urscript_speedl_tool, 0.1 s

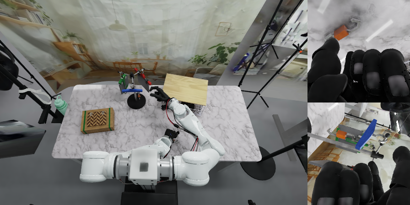R -29 971 670, -93 -36 3, 10 -34 -93, 40, tips -6 -119 195, 15 -159 195, 11 -119 113, 15 -111 103, 21 -115 96. L 137 1237 433, 23 97 -6, 22 1 98, 27, tips -28 138 199, -21 163 200, -11 118 119, -7 115 105, 2 117 92. Camera 1289, -1 85 52, 100 1 0

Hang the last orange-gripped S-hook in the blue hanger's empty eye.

speedl(in_tool([0.000, 0.000, 0.000, 0.00, 0.00, 0.00]), a=5) # right
rq_move(144) # right
set_thumb([0.000, 0.000, 0.000]) # right
set_index([0.000, 0.000, 0.000]) # right
set_middle([0.000, 0.000, 0.000]) # right
set_ring([0.000, 0.000, 0.000]) # right
set_little([0.000, 0.000, 0.000]) # right
speedl(in_tool([0.004, 0.000, 0.008, 0.02, 0.01, 0.01]), a=5) # left
rq_move(173) # left
set_thumb([0.000, 0.000, 0.000]) # left
set_index([0.000, 0.000, 0.000]) # left
set_middle([0.000, 0.000, 0.000]) # left
set_ring([0.000, 0.000, 0.000]) # left
set_little([0.000, 0.000, 0.000]) # left
